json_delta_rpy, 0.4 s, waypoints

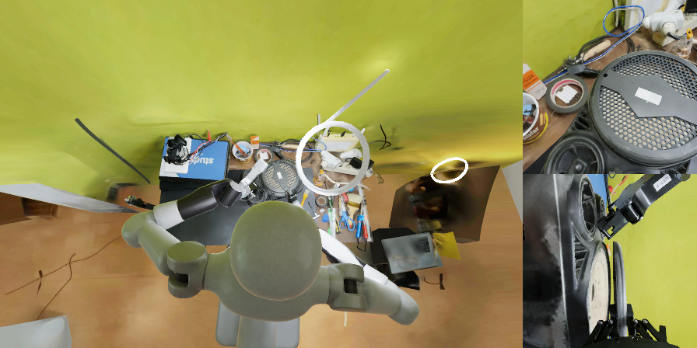R 374 -64 156, 81 56 -14, 14 5 99, 11. L 397 69 125, 47 -35 -81, -60 -80 0, 0. Camera -5 25 1317, 36 2 -93, 10 -99 1

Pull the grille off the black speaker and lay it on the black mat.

{"right": {"position": {"x": -2.2, "y": -0.4, "z": 39.0}, "rotation": {"roll": -0.2, "pitch": 0.4, "yaw": 0.0}, "grip": 0.00}, "left": {"position": {"x": -2.3, "y": 2.1, "z": -4.8}, "rotation": {"roll": 0.5, "pitch": 0.8, "yaw": 0.0}}}
